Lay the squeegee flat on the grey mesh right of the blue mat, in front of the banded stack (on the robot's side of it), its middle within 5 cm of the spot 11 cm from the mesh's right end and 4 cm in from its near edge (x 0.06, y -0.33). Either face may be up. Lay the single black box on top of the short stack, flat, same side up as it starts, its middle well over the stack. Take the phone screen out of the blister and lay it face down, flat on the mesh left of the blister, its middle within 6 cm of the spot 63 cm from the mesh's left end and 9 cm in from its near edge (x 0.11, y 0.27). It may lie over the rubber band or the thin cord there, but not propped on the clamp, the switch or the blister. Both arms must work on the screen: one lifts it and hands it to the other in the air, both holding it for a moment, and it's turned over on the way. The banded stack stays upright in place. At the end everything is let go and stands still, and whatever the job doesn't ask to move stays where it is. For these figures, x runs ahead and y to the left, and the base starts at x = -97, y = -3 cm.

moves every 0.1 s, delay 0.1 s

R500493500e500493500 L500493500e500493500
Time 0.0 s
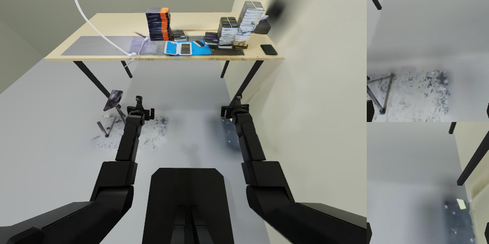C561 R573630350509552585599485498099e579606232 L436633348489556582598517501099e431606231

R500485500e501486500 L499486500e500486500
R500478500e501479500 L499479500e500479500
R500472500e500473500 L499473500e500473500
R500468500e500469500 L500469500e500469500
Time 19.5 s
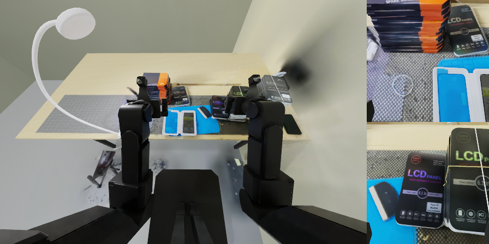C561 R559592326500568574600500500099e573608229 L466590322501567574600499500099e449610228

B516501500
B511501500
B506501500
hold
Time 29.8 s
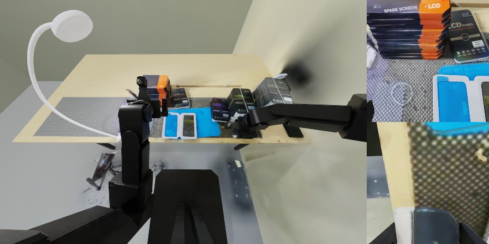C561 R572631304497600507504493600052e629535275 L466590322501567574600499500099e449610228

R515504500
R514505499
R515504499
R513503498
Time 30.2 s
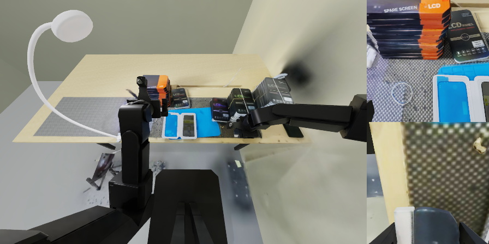C561 R574632305497600508503493600052e629535274 L466590322501567574600499500099e449610228

R511502499
R508502498
R508501498
R507501498
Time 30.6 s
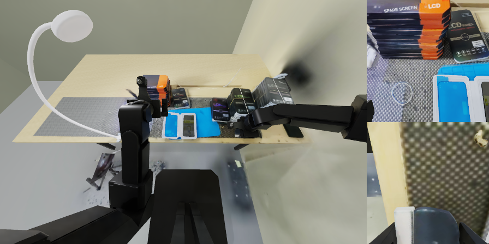C561 R575632305498600508503492600052e630535274 L466590322501567574600499500099e449610228

R507501498
R506501498
R504500498
hold
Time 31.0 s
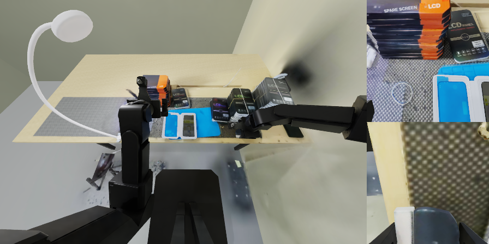C561 R577632305499600507504493600052e630535273 L466590322501567574600499500099e449610228

hold
hold
R500503502
R500507504
R500508505
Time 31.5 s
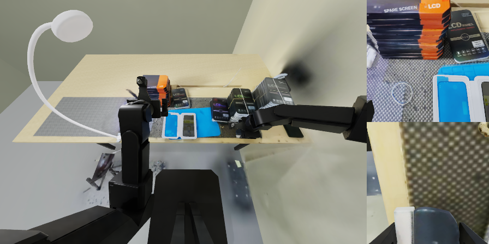C561 R578634305499600507505493600052e630535273 L466590322501567574600499500099e449610228

R497507505
R495504504
R495504502
R496506501
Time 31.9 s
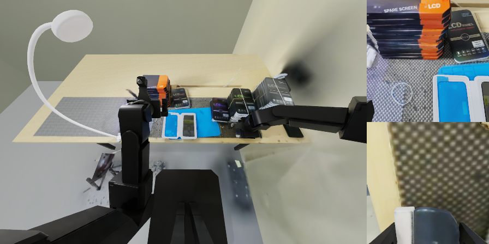C561 R579636306499600507505493600052e629536274 L466590322501567574600499500099e449610228

R495507500
R495504500500499501514
R495501501500499501513
R496500502500499500511
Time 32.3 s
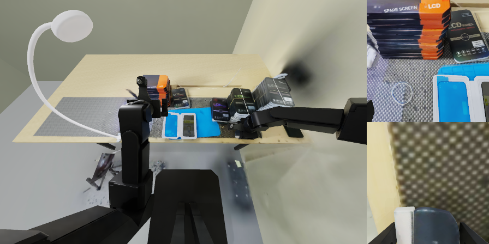C561 R578638306499600507505493600062e629537275 L466590322501567574600499500099e449610228

R496499502
R495499501
R495499501
R495499501
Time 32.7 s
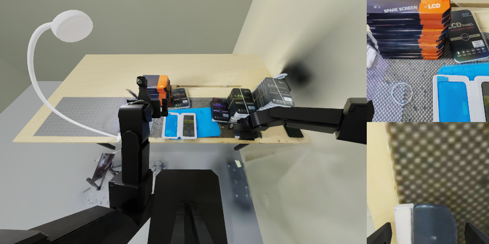C561 R578638306499600507505493600063e628537275 L466590322501567574600499500099e449610228

R497498501
R499498501
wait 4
R499485497
R497472495
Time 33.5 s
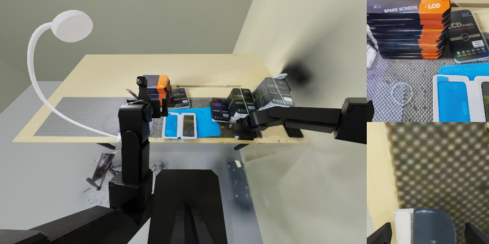C561 R578638306500600507504493600063e629537275 L466590322501567574600499500099e449610228

R488466495501504503500
R483469497502507503500
R473478496502511504505
R466484498502515505505
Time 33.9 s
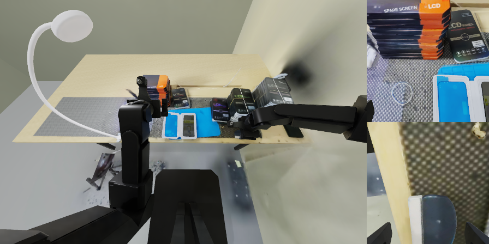C561 R574628305500600509516491598065e630535274 L466590322501567574600499500099e449610228

R463488496502516506505
R458493490500515506500
R458492489500515506505
R459491492501515506500e488526504
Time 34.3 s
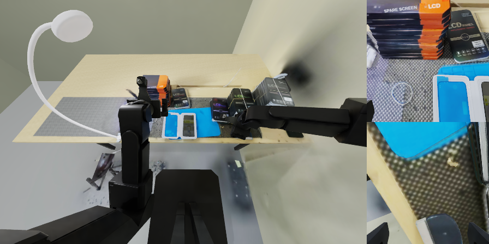C561 R562625306499599513543488590069e627541275 L466590322501567574600499500099e449610228

R459491491500515506505e486528504
R460492491500515506500
R460492494501515506505
R461493495501515506500
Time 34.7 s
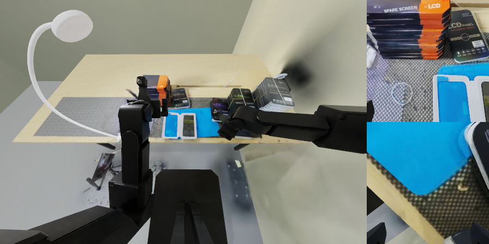C561 R549623306498599516565489575074e620551279 L466590322501567574600499500099e449610228

R462495496501515505505
R463495497502516505500
R463497499502516506500
R465499498501515505500e466515517
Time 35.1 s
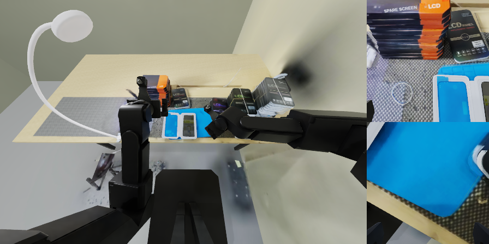C561 R536622306498598520583491556078e609561284 L466590322501567574600499500099e449610228

R468501502501516504500e464511519
R470502505501515503500
R472503510502517503500
R473505510502518503500
